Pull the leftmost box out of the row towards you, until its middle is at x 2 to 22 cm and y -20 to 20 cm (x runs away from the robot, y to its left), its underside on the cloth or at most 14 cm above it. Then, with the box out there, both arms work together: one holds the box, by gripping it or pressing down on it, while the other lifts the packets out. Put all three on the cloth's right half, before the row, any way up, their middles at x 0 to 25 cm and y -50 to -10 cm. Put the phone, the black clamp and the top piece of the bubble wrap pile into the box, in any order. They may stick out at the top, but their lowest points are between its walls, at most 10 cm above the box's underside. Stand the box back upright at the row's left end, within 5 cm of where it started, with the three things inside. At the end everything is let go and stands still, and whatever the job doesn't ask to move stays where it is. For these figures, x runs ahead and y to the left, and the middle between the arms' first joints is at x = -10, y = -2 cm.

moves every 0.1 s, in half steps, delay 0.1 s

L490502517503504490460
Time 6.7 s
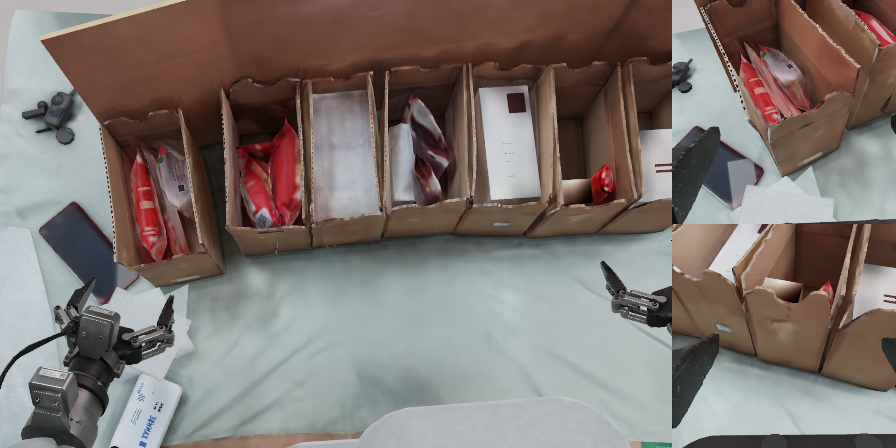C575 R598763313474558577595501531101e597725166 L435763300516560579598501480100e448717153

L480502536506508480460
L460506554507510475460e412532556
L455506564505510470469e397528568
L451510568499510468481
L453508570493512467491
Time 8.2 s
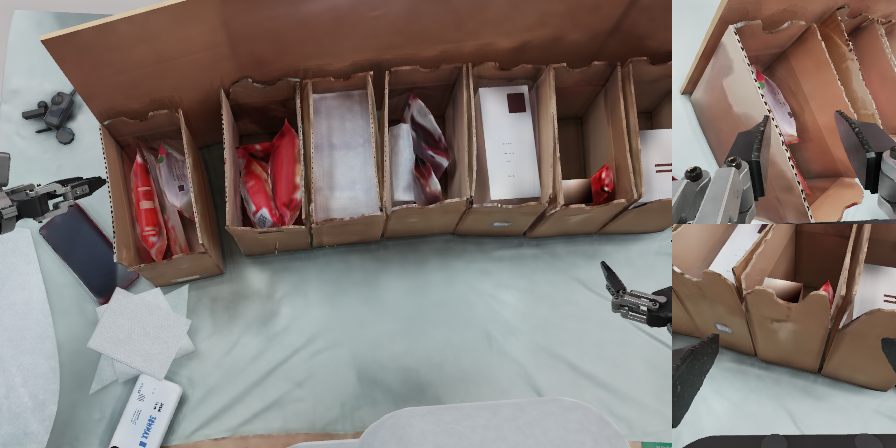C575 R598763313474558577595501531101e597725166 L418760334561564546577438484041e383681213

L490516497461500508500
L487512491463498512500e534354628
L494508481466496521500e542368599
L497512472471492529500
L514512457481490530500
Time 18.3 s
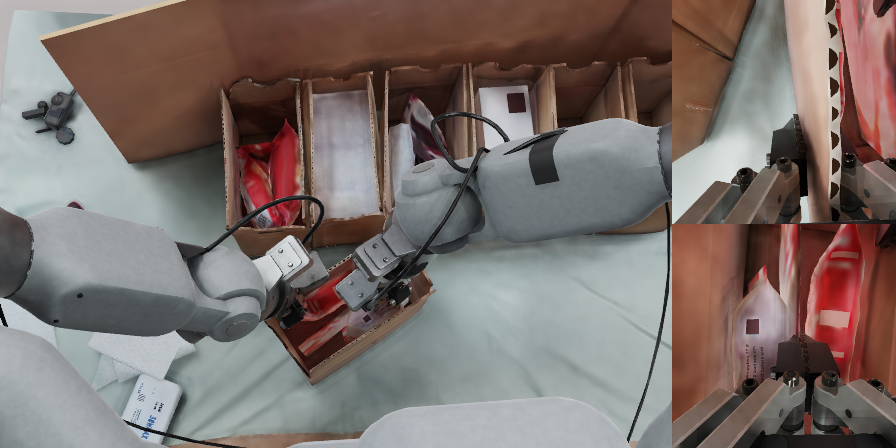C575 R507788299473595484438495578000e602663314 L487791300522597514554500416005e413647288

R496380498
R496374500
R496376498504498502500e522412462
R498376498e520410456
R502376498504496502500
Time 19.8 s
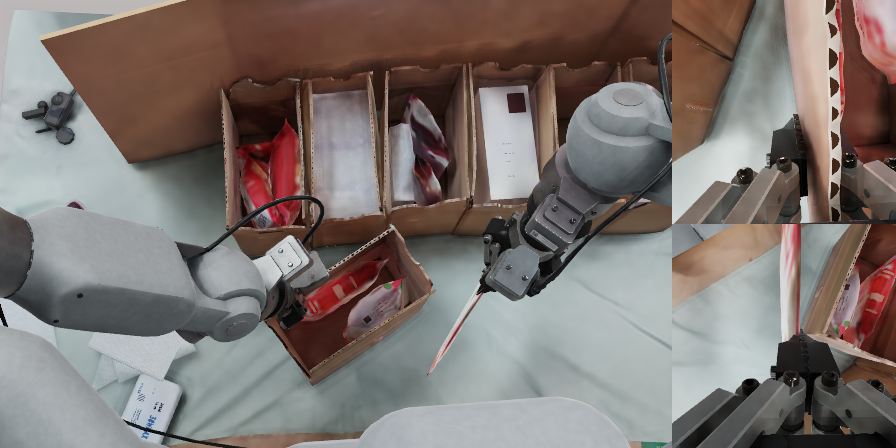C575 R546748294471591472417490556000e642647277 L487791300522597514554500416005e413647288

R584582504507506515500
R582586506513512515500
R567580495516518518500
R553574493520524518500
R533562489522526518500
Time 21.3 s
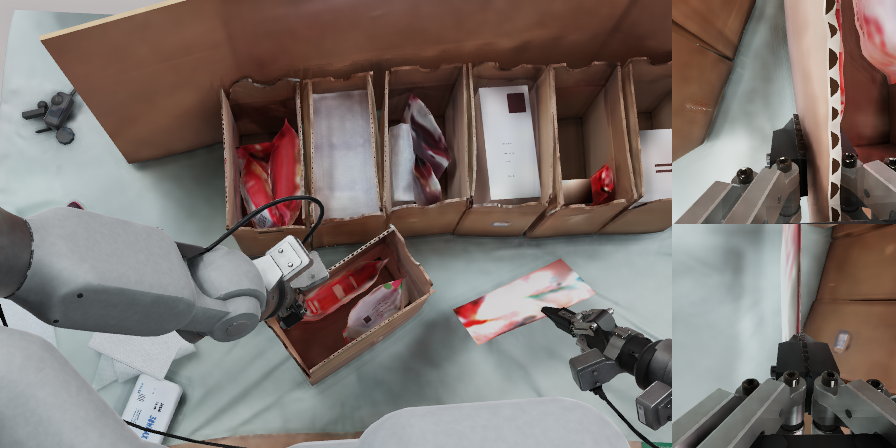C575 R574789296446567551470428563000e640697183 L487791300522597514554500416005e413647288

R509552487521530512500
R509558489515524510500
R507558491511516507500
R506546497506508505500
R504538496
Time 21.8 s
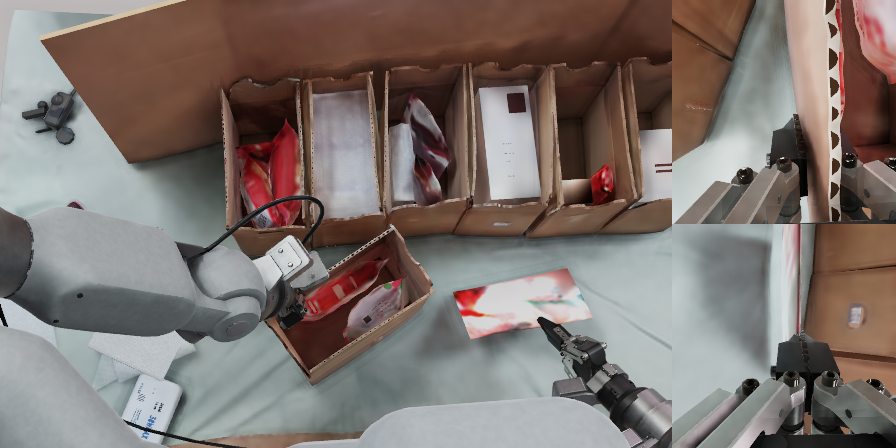C575 R575801295453553570488417555000e626705171 L487791300522597514554500416005e413647288

R502518500
R502508498e490508495
R502506496e491504493
R504504498
R504504498
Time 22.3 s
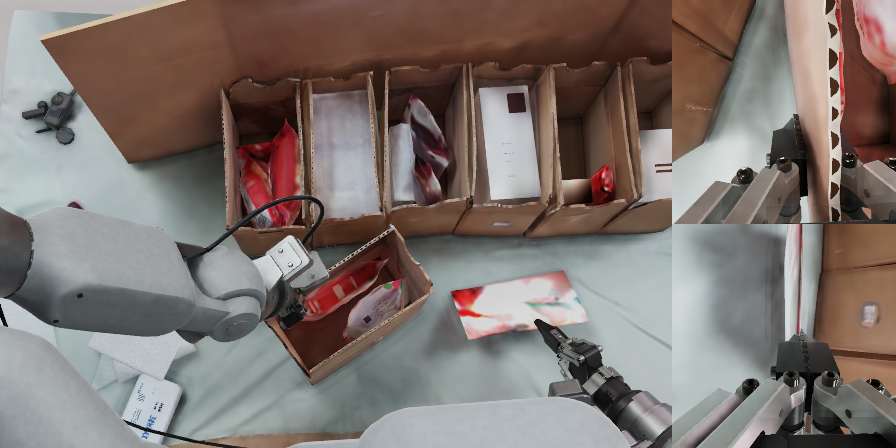C575 R575803295453553571490417555000e625707171 L487791300522597514554500416005e413647288

R504504498
R504504498
R504502498
hold
hold
hold
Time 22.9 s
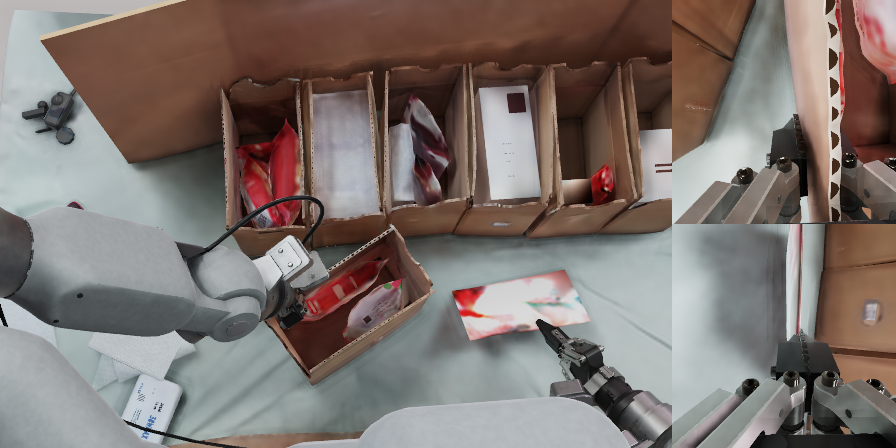C575 R575804295453553571489417555000e625707171 L487791300522597514554500416005e413647288

hold
R500500500500500500525
R500500500500500500525
R500500500500500500520
R498500500500500500505
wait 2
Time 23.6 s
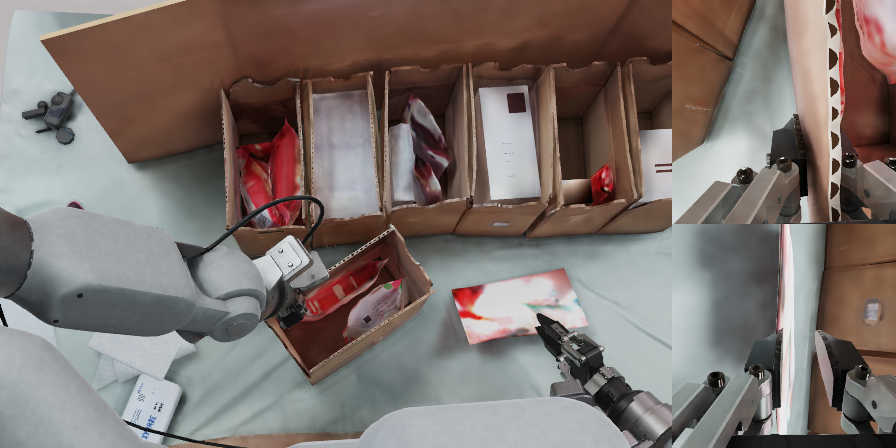C575 R576804294453553571489417555024e625706171 L487791300522597514554500416005e413647288

hold
R510484485
R519468470
R517446468494492499526
R509432475488482497526
R490432499486474497518
R474442516482470496500
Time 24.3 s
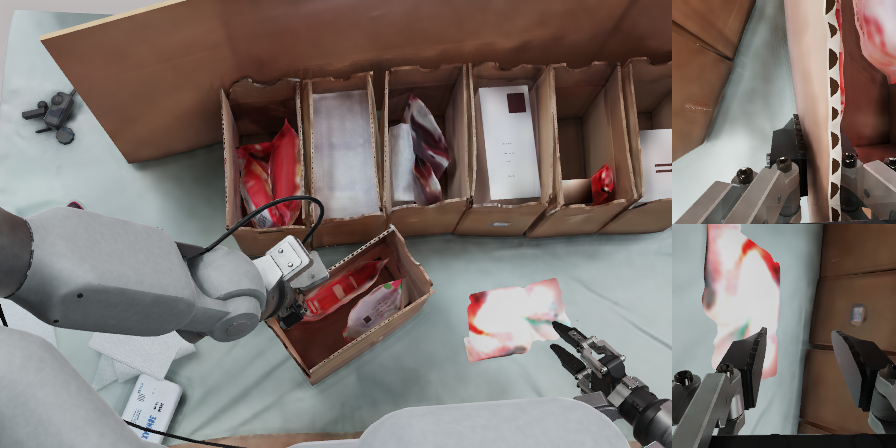C575 R578794288449558563484421560047e631695172 L487791300522597514554500416005e413647288

R469444527482468496500e586464589
R467442527482466496500e586464605
R467448525482466496500
R469448527482468496500
R469448529482468494500
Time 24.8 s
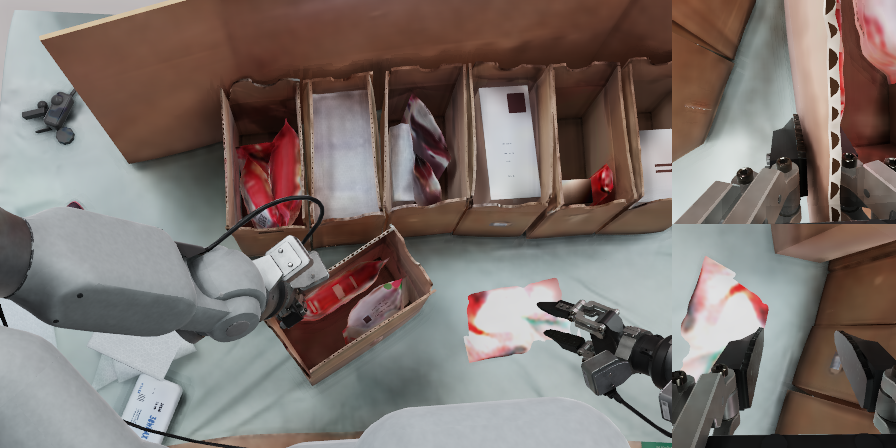C575 R571781293437569535465434567049e650686195 L487791300522597514554500416005e413647288

R467448529482468494500
R461450530481472492500
R457452532479474490500
R441454530477476486500
R435460530478480482500
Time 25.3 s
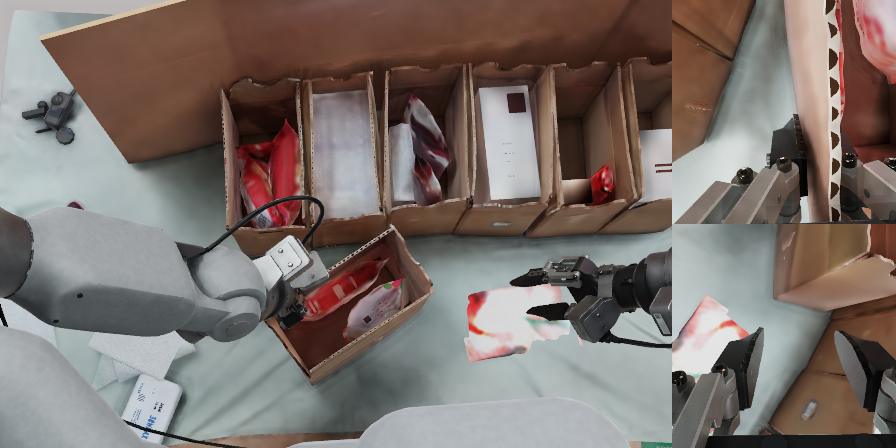C575 R560769298436577503444452568049e659676232 L487791300522597514554500416005e413647288

R419470524478488478500
R411478521478496474500
R408488511481502470500
R409498509485508470500
R409504501489512471500
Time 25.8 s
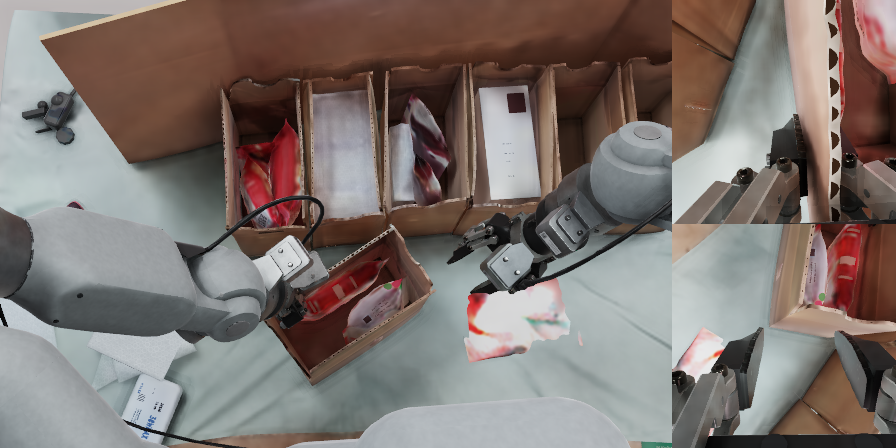C575 R538763302455588484435480573049e645659278 L487791300522597514554500416005e413647288

R413508503491514471500
R424508500492514477500
R433508503494512481500
R453506503495508485500
R463504504497506490500
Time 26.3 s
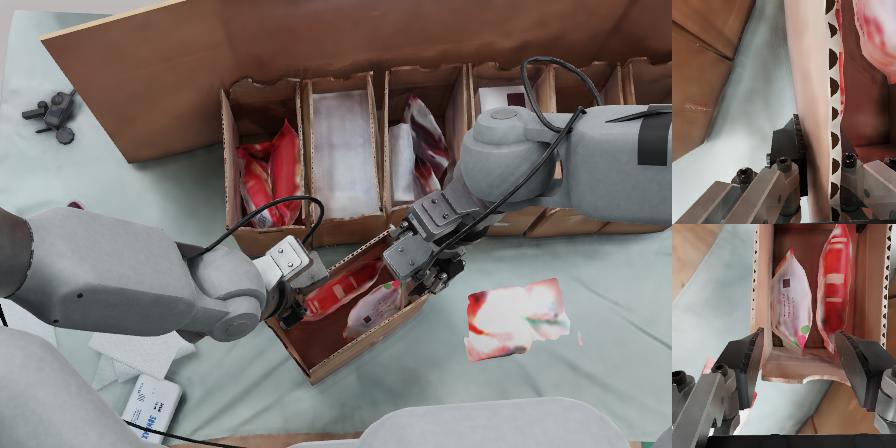C575 R520765302473594480442501582049e621653303 L487791300522597514554500416005e413647288

R481502504499504494500
R490500503e485492505
hold
hold
hold
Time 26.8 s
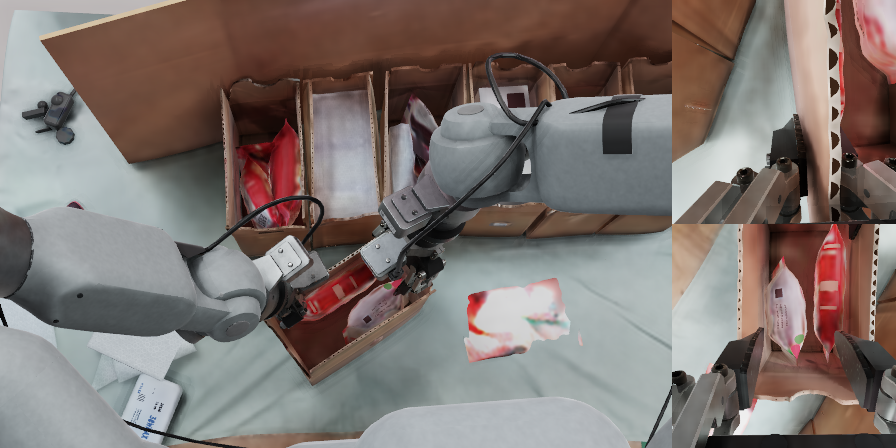C575 R516766302477595480444504583049e614653307 L487791300522597514554500416005e413647288

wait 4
R501518492502500502500
R504536484504500504500
R512546463506500505500
R514546455506500505500e511508495
R515544453504498504500e502504500
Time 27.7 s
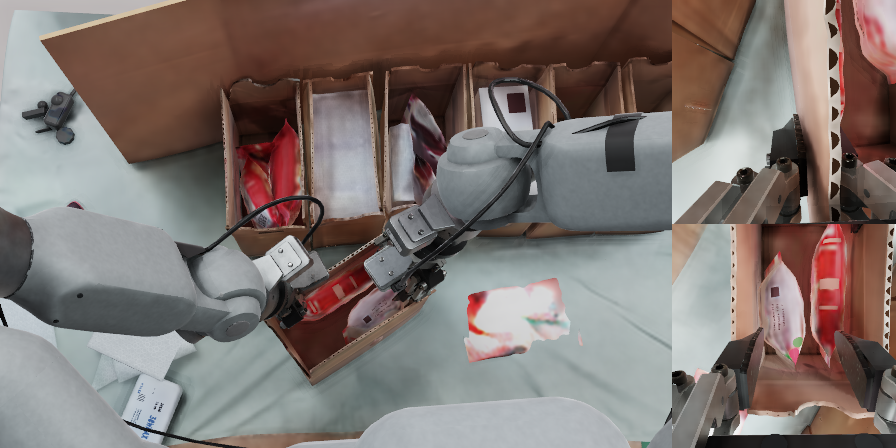C575 R517772300473595485445498583049e616655307 L487791300522597514554500416005e413647288

R514542463504498502500
R500542484498498498500
R488546499492500495500
R478544518489500493500
R478540522485500490500e428510535
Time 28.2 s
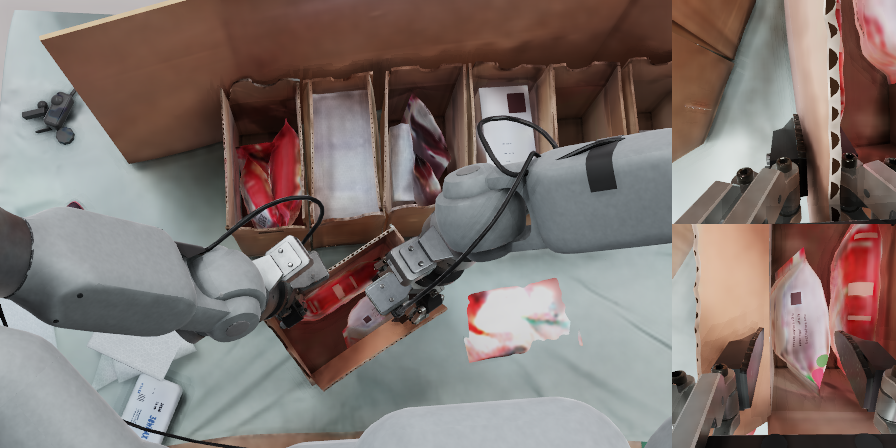C575 R516783296474595484444499583049e612659309 L487791300522597514554500416005e413647288

R482546516491502493500e437512528
R493554507497502494500
R495552493496500498495
R493546493496500500495
R494536499
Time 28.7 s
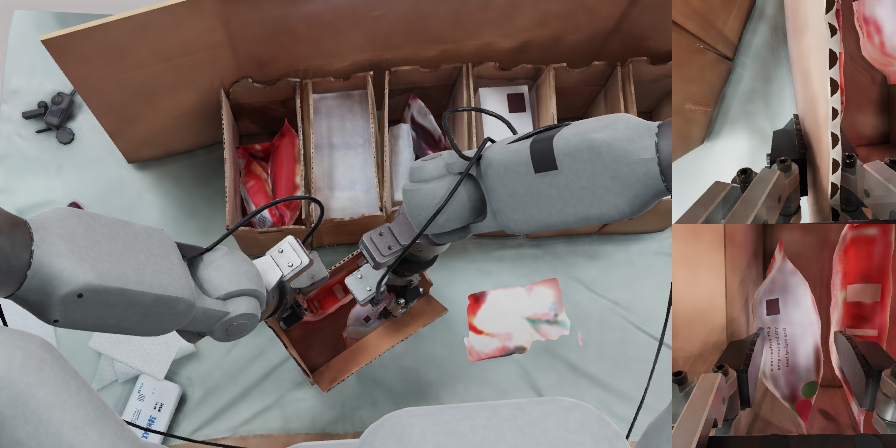C575 R512794298478595477444507583048e600664315 L487791300522597514554500416005e413647288

R496532504
R498520500
R498512500e485500505
R498508500502500498460e488496503
R500504502502500498460
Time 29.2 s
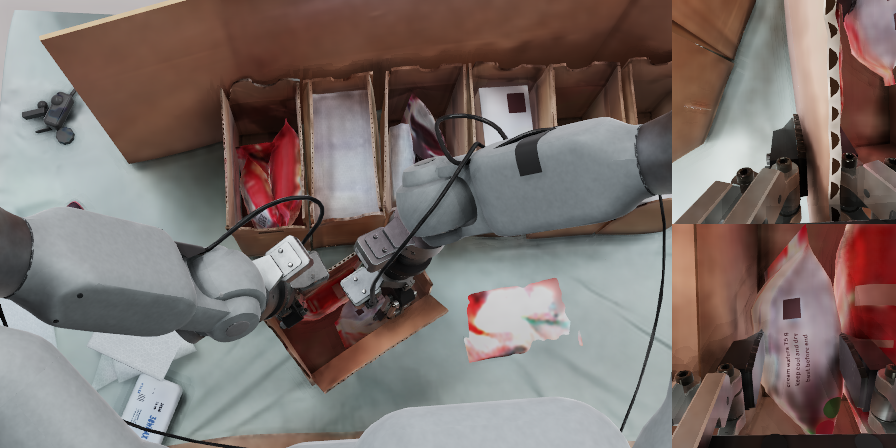C575 R511799298478595477445507583043e597667316 L487791300522597514554500416005e413647288

R502502502500500500461
R502502502500500500463
R502502502500500500463
R502502502500500500463
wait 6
R500470500502500500490
R498436500504500502490
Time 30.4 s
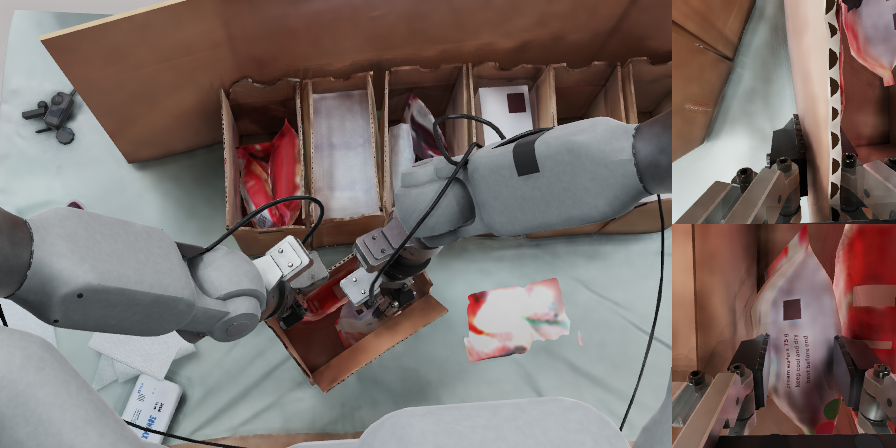C575 R512799298478595477445507583037e597666316 L487791300522597514554500416005e413647288

R488400497506500505490
R489384493506498505490
R487378491505498507490
R489380491505498507490
R491380491506498505490e518408462
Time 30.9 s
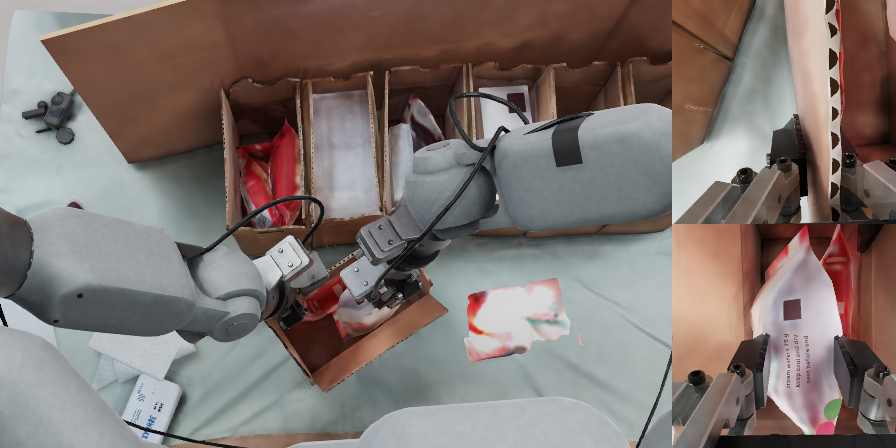C575 R510774298475595482445502584037e604651311 L487791300522597514554500416005e413647288

R493380493506498505490e514404455
R512384501498492502490
R526388505490488499490
R550408525486488503490
R569428531479486506490
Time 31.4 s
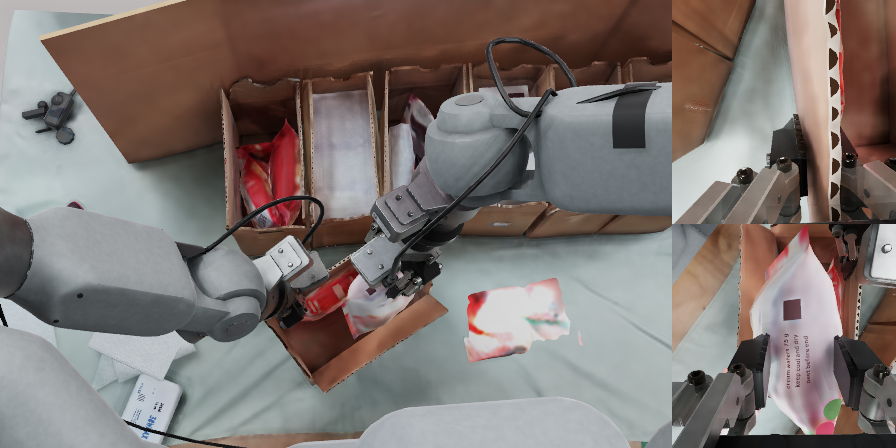C575 R514746297475594476440504580037e612635300 L487791300522597514554500416005e413647288

R591476537484494517490
R597512538491500529490
R602538522489504533490
R599550520490506535490
R595556519497508534490
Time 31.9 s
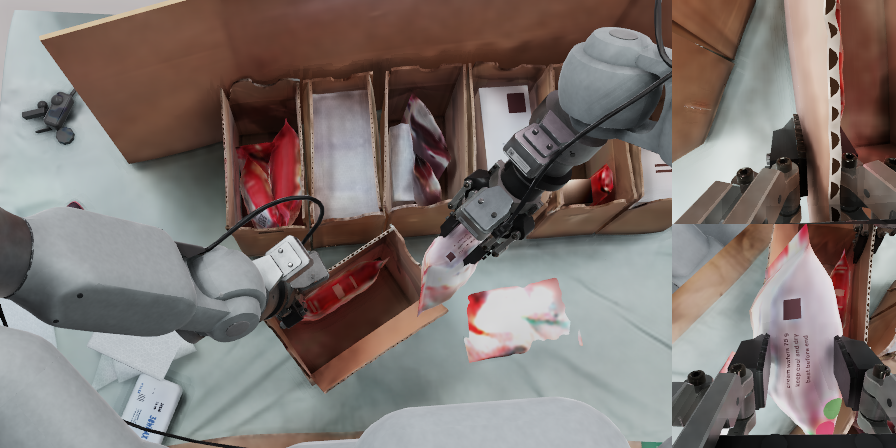C575 R537745306457584466435498576037e635644285 L487791300522597514554500416005e413647288

R595558517499510530490
R591560511505514527490
R593562511510518521490
R590560501514518518490
R591560499521520514490
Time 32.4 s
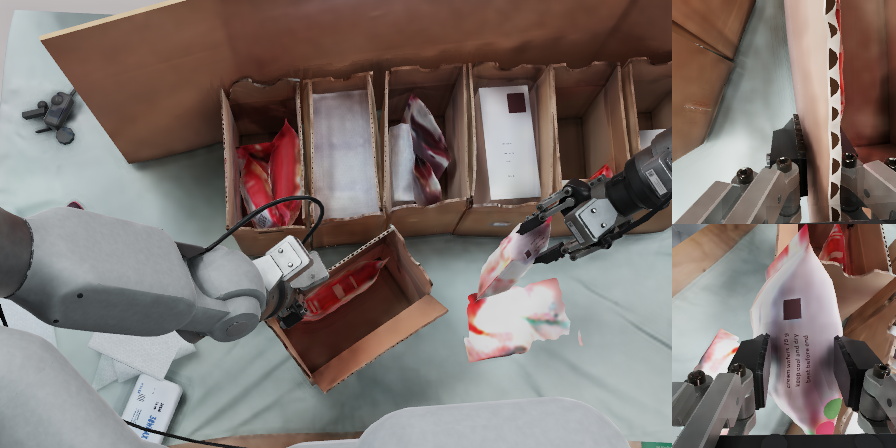C575 R561760310435572476446478581037e653663263 L487791300522597514554500416005e413647288

R587558491523524508490e538564363
R582554488526526503490
R568544485528524501490
R562540484528524499490
R556536485526522497490
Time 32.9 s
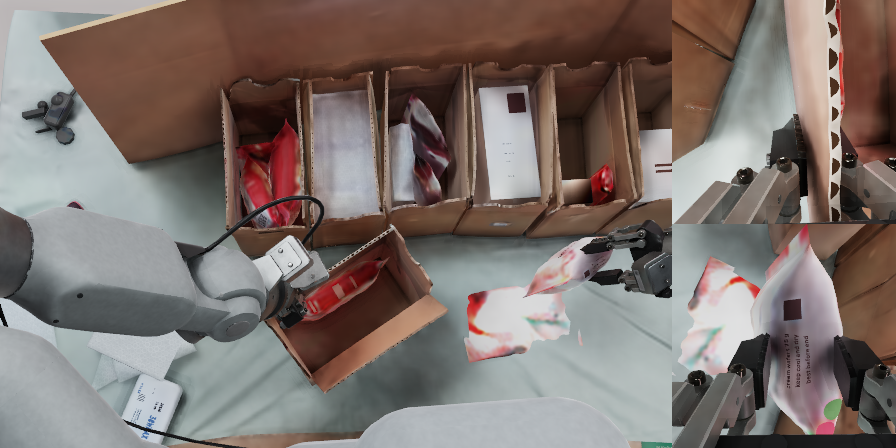C575 R584776309432573508464457583037e659678229 L487791300522597514554500416005e413647288

R554536485528522497490
R554534485528524497490
R554538481526524497490
R554536483527524495490
R556536485529524495490
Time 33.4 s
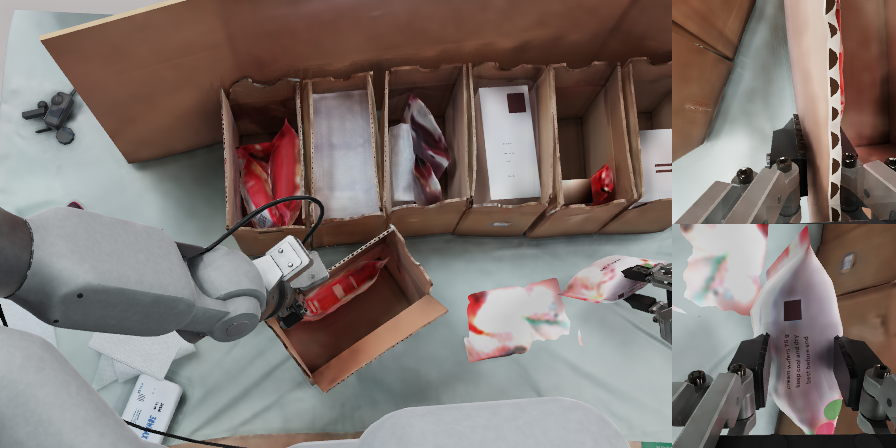C575 R601787305442570541478438575037e650691197 L487791300522597514554500416005e413647288

R556542487529524495490e449526427
R556550487527524495490e459518448
R538552484514516497490
R519550488506508501490
R506532505e518496522
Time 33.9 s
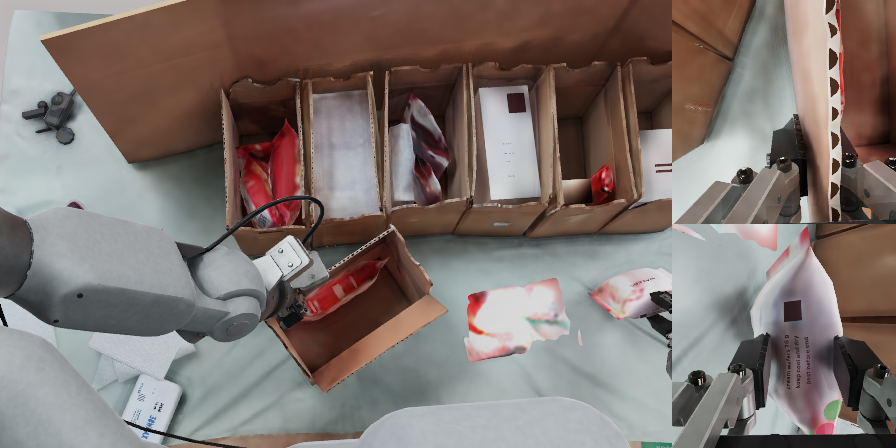C575 R614798302455562564486424564037e639698182 L487791300522597514554500416005e413647288

R500526502e529480531
R496516496
R497508494
R499504494
R498504496
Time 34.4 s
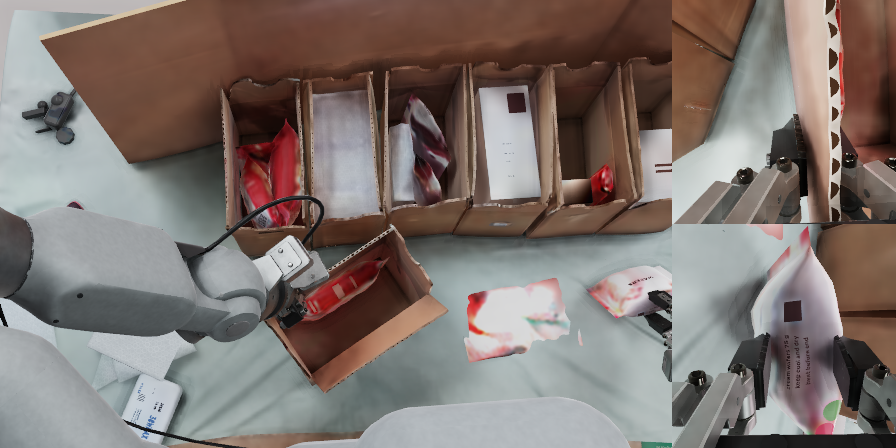C575 R614802303455561565487423562037e642698185 L487791300522597514554500416005e413647288

R498504496
R498504496
R498504496
R498504496
R498504496498500500518
R498504496498500500518
R498502496500500500515
R501494506502502500505
R501496506
R500496504
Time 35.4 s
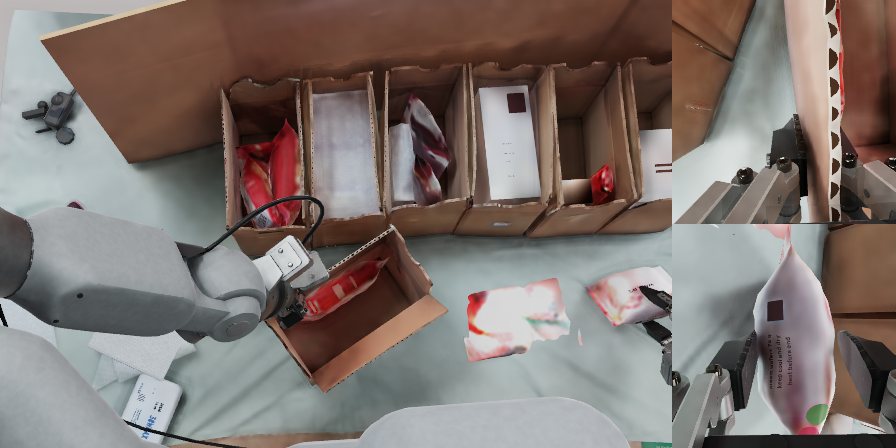C575 R614803302455562565487424564053e642697185 L487791300522597514554500416005e413647288

R500496504
R509480489
R519464474
R503444466498496500486e515422491
R481430470494490499486e522404502
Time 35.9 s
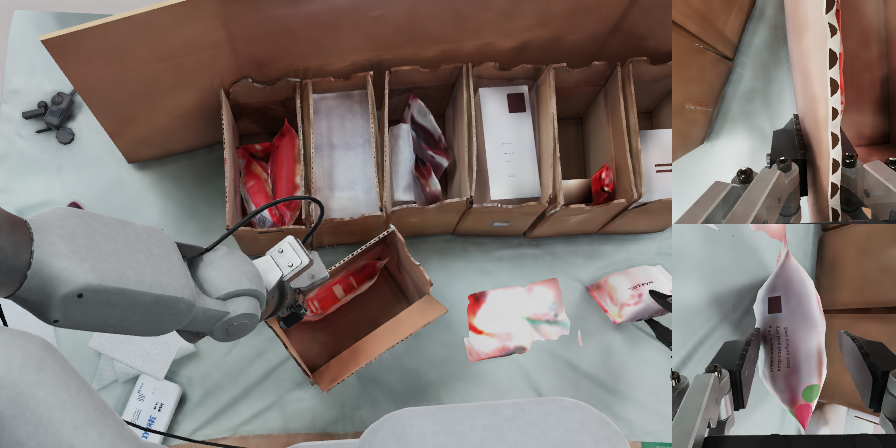C575 R616798299455561565487424563052e642693183 L487791300522597514554500416005e413647288

R437436486488482499490
R409446503486480501500
R394444516488480501500
R396446514488480499500e531464549
R394444512488478501500e532470557
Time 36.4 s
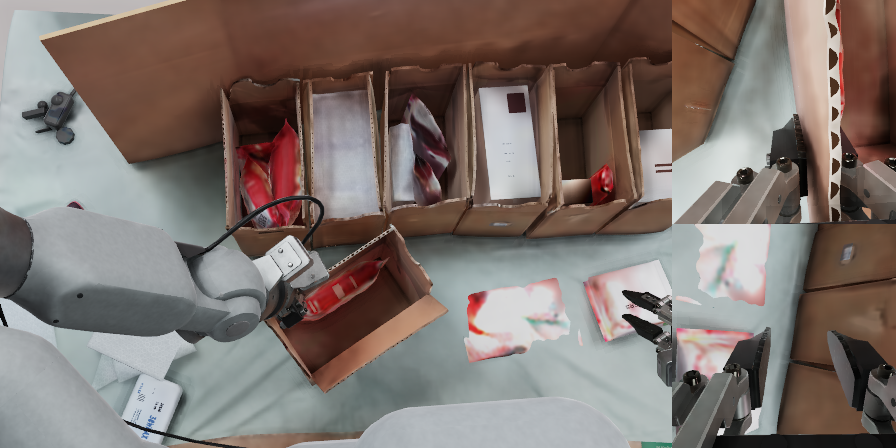C575 R599783298448568551478431569040e648679189 L487791300522597514554500416005e413647288

R395446510486478501500
R398446514486480501500
R398446514488478501500
R400446514488478499500
R400444516488480499500
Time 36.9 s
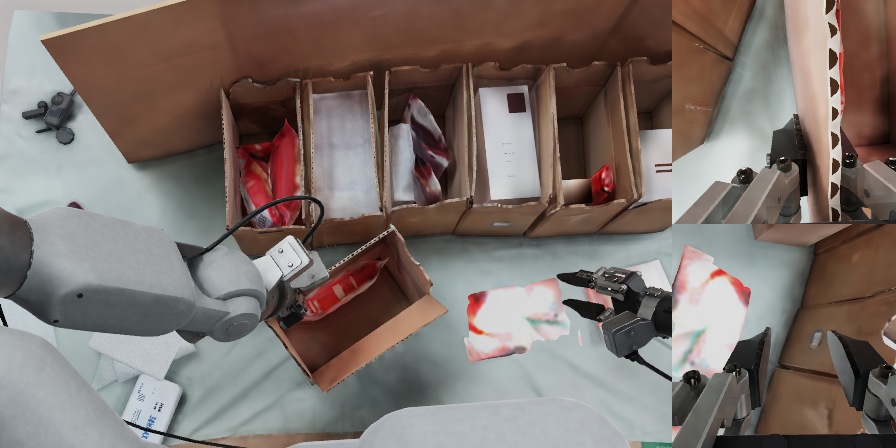C575 R574771301440573531466441573040e656675207 L487791300522597514554500416005e413647288

R398444516490478501500
R400446514490478499500
R402452514488480497500
R398454514490482497500
R397468510490486495500
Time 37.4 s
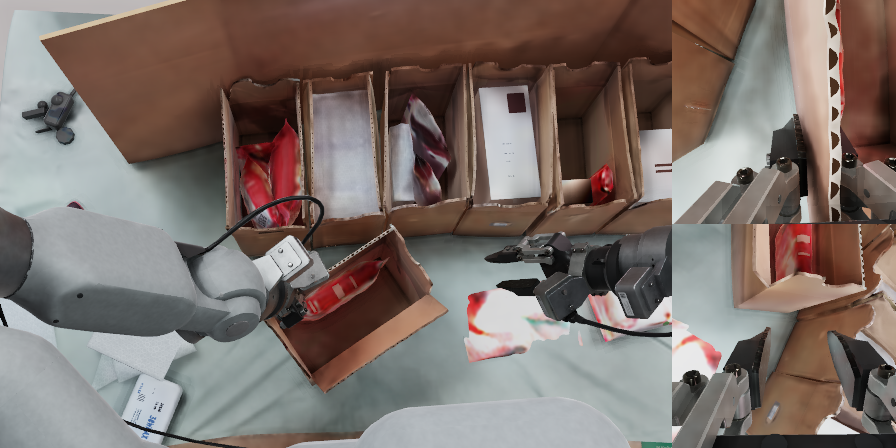C575 R548758304437576512454450573040e659674238 L487791300522597514554500416005e413647288

R395480506491490491500
R400508498495496485500
R404528493500502482500
R424544478502508482500
R442550474504510482500e427494607
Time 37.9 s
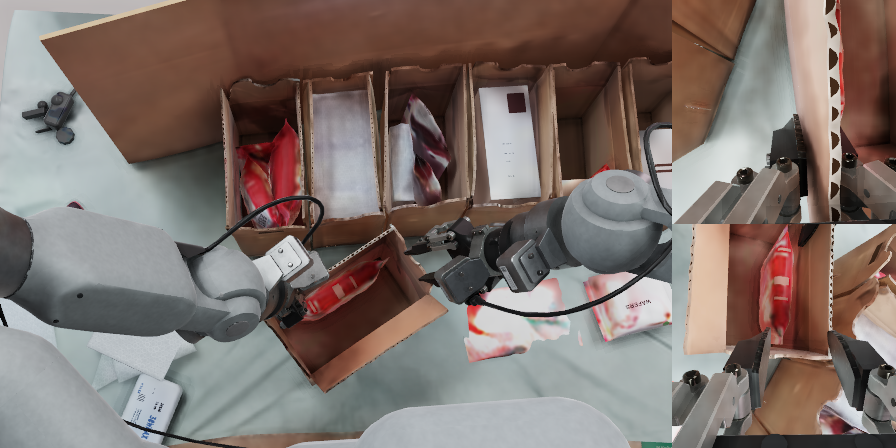C575 R523759305446584508448459575040e648669276 L487791300522597514554500416005e413647288

R463544472501508486500e440496580
R478534478501504488500
R491520489501502494500
R495508491
hold
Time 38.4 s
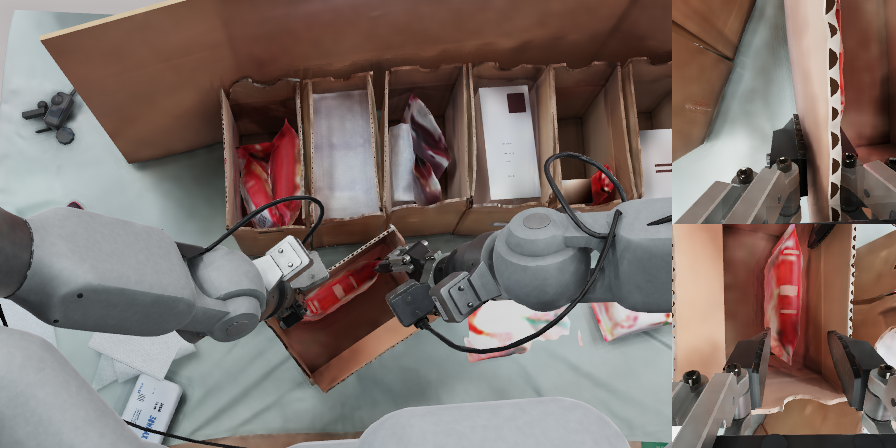C575 R516766302454588512448463577040e636669293 L487791300522597514554500416005e413647288

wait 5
R494520503
R487538507
R481562512
R474574516
R474580516e445520547
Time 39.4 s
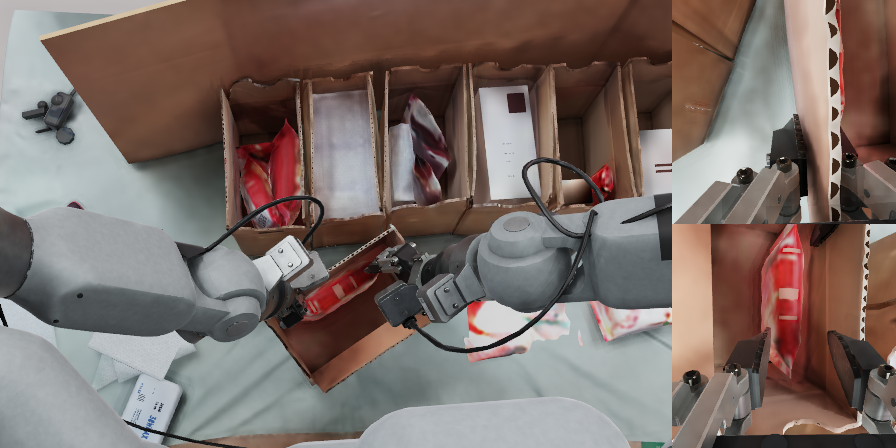C575 R512775303454588513448462576040e631673297 L487791300522597514554500416005e413647288

R474580518e441514546
R482578516
R482574514
R490560501494502495500e451508529
R499548494491502493500e451490529
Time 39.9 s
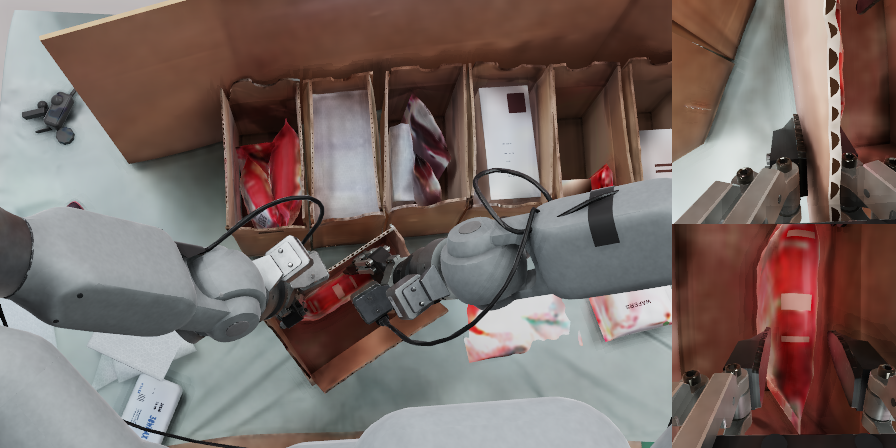C575 R505794305455588511448463577040e619680307 L487791300522597514554500416005e413647288

R506532497489500491500
R511526491487500489500
R504514496491500493500e466476517
R502506498492500495500e466470517
R505504507498500496460
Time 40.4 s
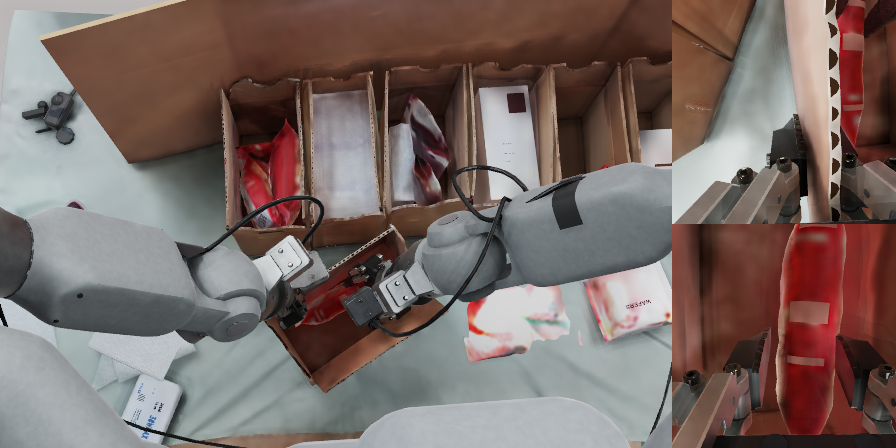C575 R506800302460592502446475580040e609677312 L487791300522597514554500416005e413647288

R503502506500500498460
R502502504500502500471
R502500504500502500475e491488505
R502500504500500500475e491486505
R504500504500500498476
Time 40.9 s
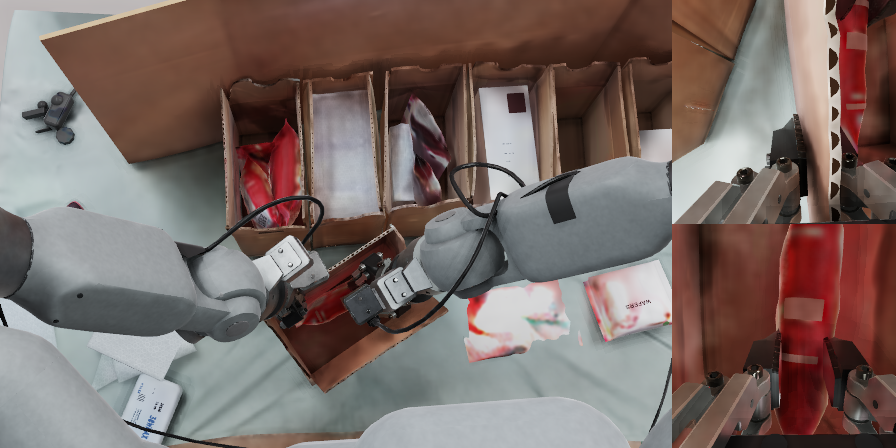C575 R506801302461592502446476581025e607675313 L487791300522597514554500416005e413647288

R502500504
R502500504
hold
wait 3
R504476496496500498490
R507452491490500495490
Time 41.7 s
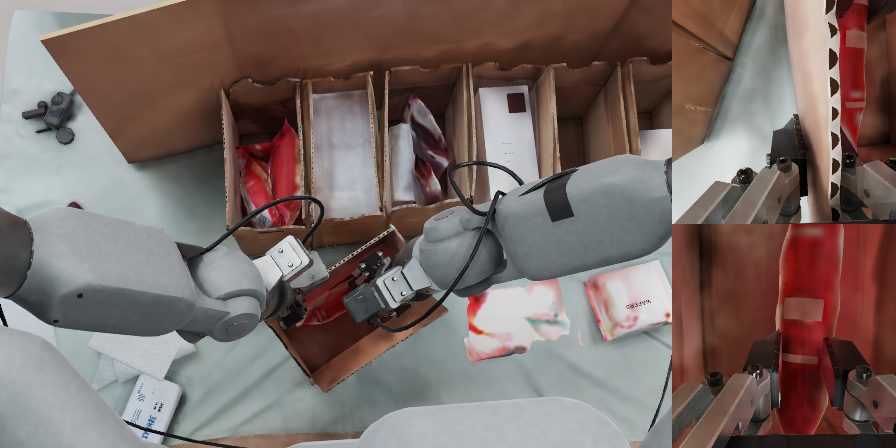C575 R507800303463593501446477581025e606672313 L487791300522597514554500416005e413647288

R503416488490498495490
R499392488492498495490e509414487
R497378490494498497490e510404481
R499376490496498498490
R499376490496500498490
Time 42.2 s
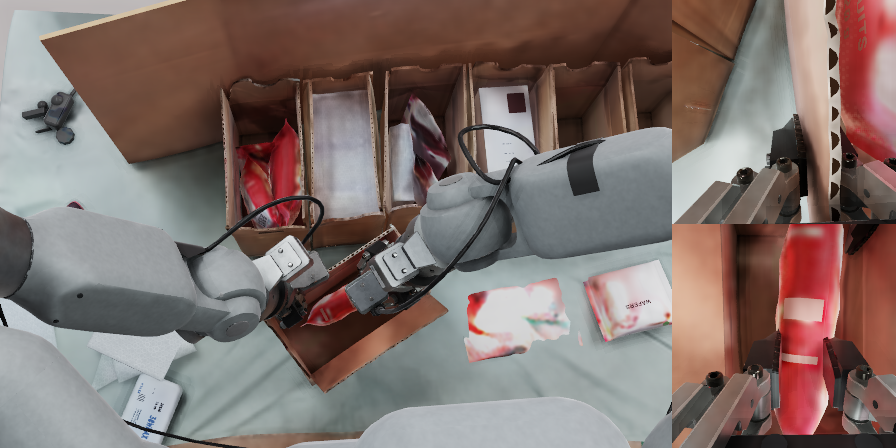C575 R509778299468594493445487583025e609656310 L487791300522597514554500416005e413647288

R497374488496498500490
R512378485496494504490e531410447
R526382482493490507490e547418432
R553398475489484513490
R567410468484480521490
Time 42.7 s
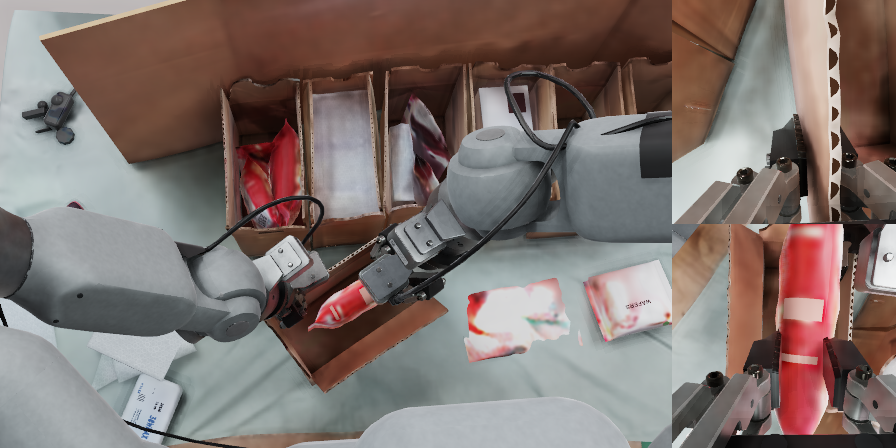C575 R513748295466593484441492580025e619638297 L487791300522597514554500416005e413647288

R582442468486476523490
R588464468487474525490
R585520472491478525490
R578564482499480526490
R568592479500484520490
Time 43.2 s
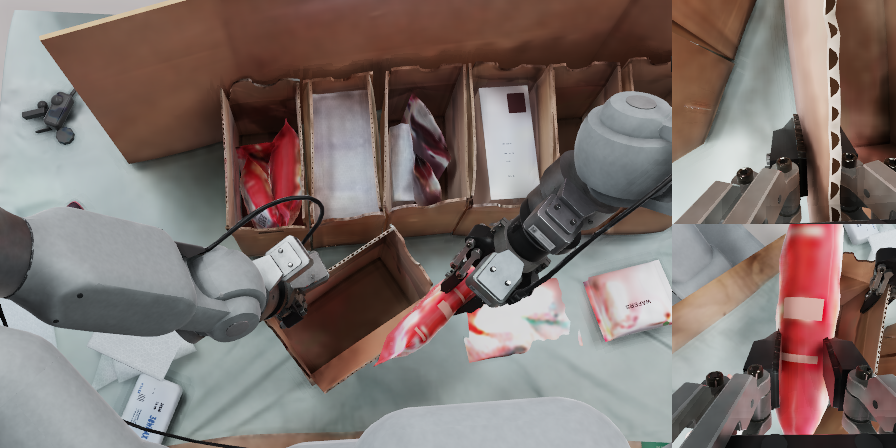C575 R534741288453582468426484566025e644647276 L487791300522597514554500416005e413647288

R558602482500488516490
R554602483507498515490
R558602482511504515490e544570424
R561592472515514514490
R567588468517522510490
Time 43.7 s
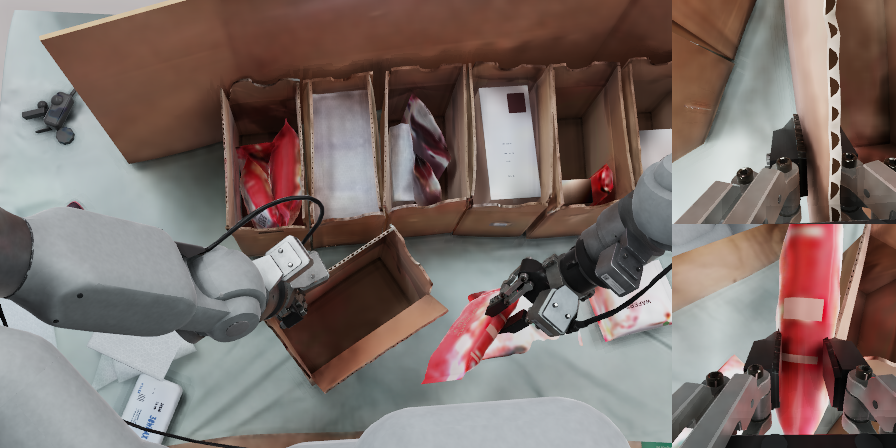C575 R550767286444578473426467559025e654665258 L487791300522597514554500416005e413647288

R558570462519526510490
R554556463521530508490
R548542467521532508490
R543536468520534506490
R543532472520534504490
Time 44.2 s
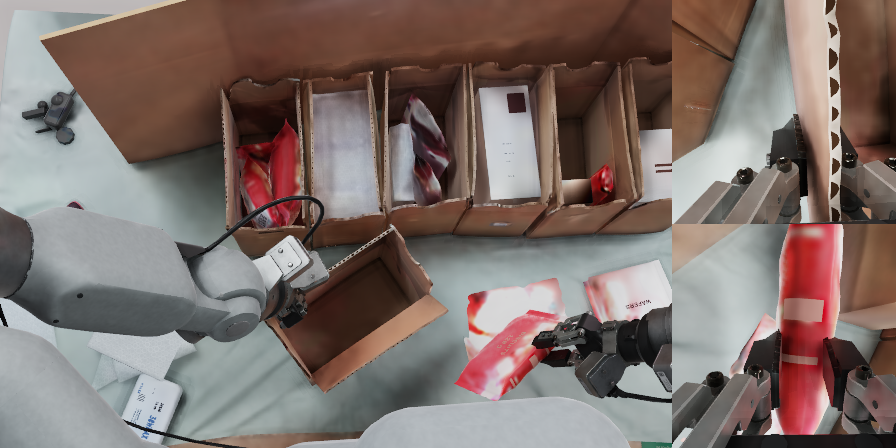C575 R567784280437577504444451567025e656682211 L487791300522597514554500416005e413647288

R543528474522534504490
R545526474522534504490e428484376
R545528470520534504490e435470403
R550532467518534502490
R551534469518536504490
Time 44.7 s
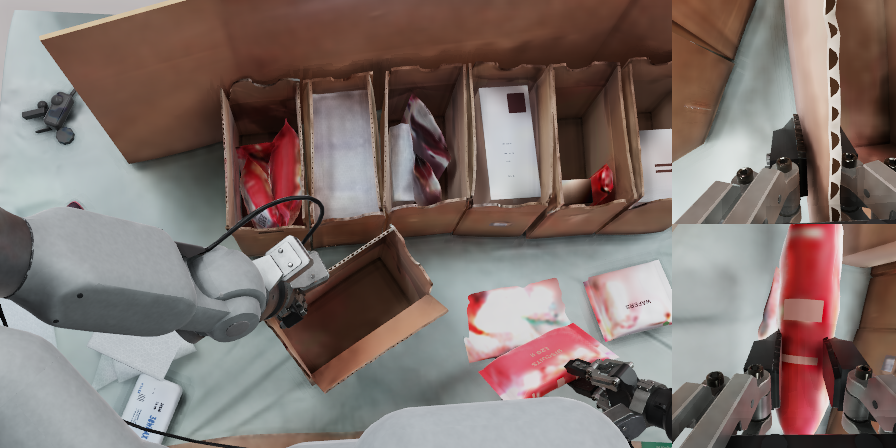C575 R580792275441571539466435568025e639683177 L487791300522597514554500416005e413647288

R549536473518536504490e447486449
R551540473518534502490e463488468
R535548469512524501490
R524554478506516501490
R510540497504508500490e509522511
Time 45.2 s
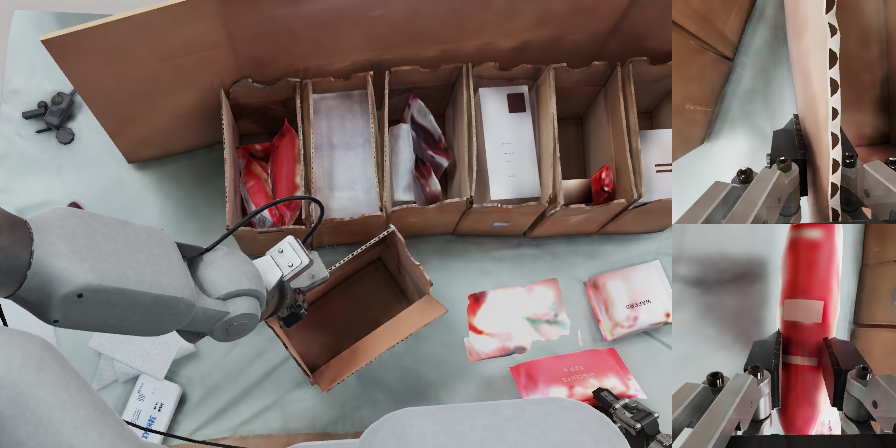C575 R591802268454562563485424564025e626684164 L487791300522597514554500416005e413647288

R504528502e522512520
R498514500
R500508498
R502504496
R502504496
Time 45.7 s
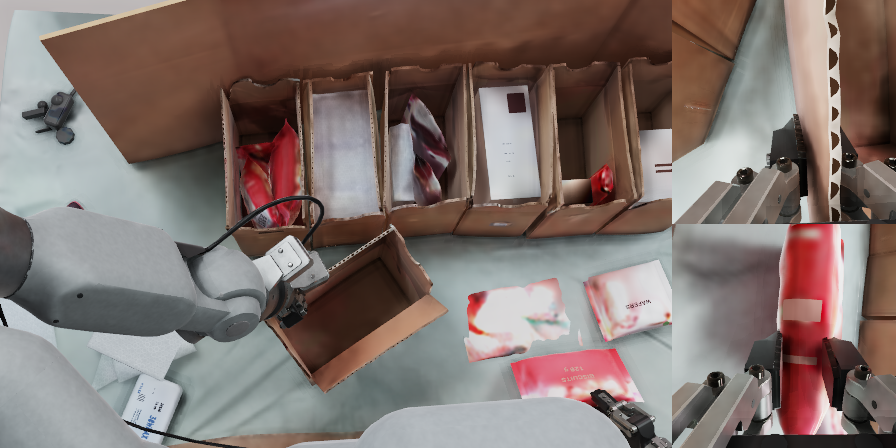C575 R592806269455561565488423563024e627687166 L487791300522597514554500416005e413647288

R502504496
R502504496
R502504496
R502504498
R502504498498500500522 L502502500500500500527
R502504496498500500522 L502502500500500500527
R500502498500500500519 L502500502500500500521
R498496504502500500506 L500500502500500500506
R498496504
R498496504
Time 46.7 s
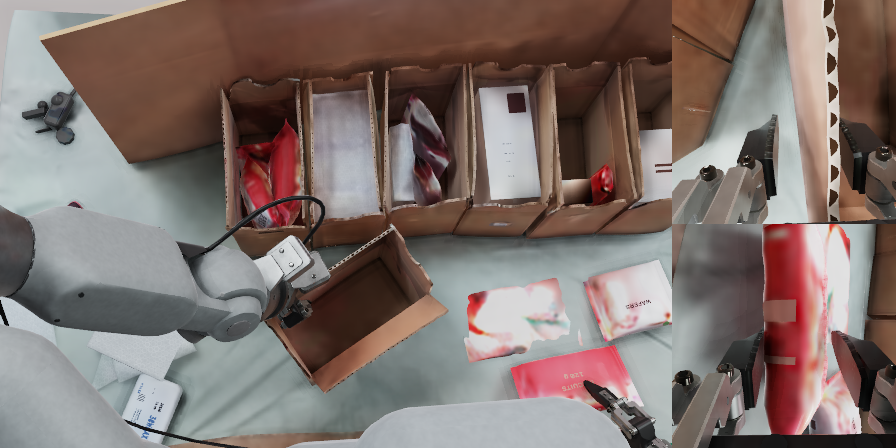C575 R592807268455562565487424564045e627687166 L487791300522597514554500416031e413647288

R498496502
hold
R507488493 L496472502496500498500
R514476481 L490444501492500495500
R521458468 L485414509491500493500
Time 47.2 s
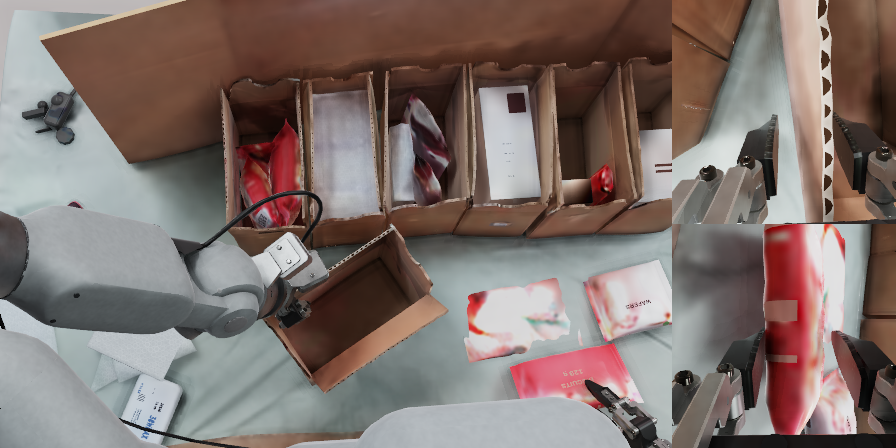C575 R593805268455561565487423563045e627684165 L487788299523597511553497416031e411644285

R526444462e510418501 L483400506489500491500
R518430478498502502500e508412503 L468402521493494493515
R507424493 L453410529494490495515
R497430506498502502500 L431436547498482498510e490446423
R497442508 L409458565504476502500e502452440
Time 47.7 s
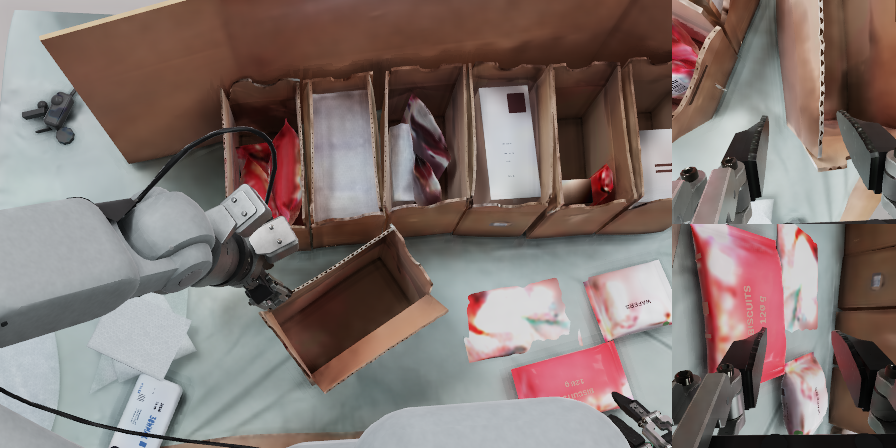C575 R597789263455561566489424564045e627668164 L479766302529596503556485419044e403629265

R495460506 L397478568504476502500
R498474504498502500500e477484486 L399488568504478500500
R500488500e477498484 L397500568504478498500e492498479
R500494500 L399508566505480494500e495502491
L395516566505482494500
